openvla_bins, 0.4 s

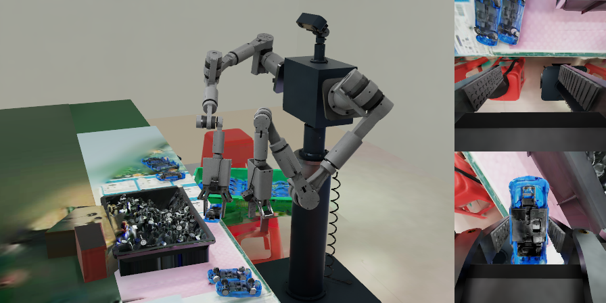R -47 221 1796, -6 100 5, -98 -7 20, 55. L 93 220 1534, -1 93 36, -35 -34 87, 81. Camera 888, 0 -94 -34

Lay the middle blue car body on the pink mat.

129 145 134 128 128 128 140 128 128 128 128 128 128 255
